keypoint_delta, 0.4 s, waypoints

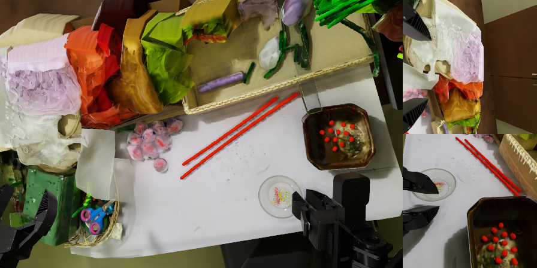R -95 825 -217, -54 82 20, 84 53 10, 21. L -589 603 -177, 1 58 82, 100 1 -2, 94. Camera 855, -36 93 -10, 93 36 0

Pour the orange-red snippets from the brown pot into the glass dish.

R501453502511506514523503519
